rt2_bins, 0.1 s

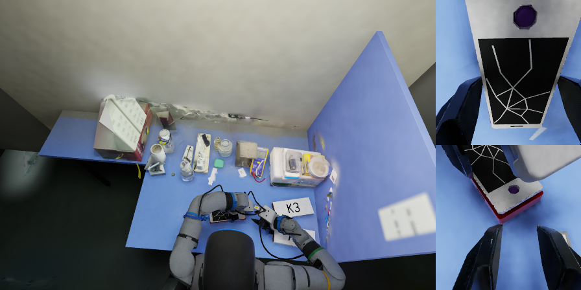R 220 -118 59, 32 72 -62, 91 -41 0, 30. L 233 -7 32, -2 11 -99, -98 -19 0, 64. Camera 6 42 1026, 50 2 -87, 8 -100 2

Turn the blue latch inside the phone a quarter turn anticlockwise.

0 128 128 128 128 128 128 162 128 128 128 127 128 128 94
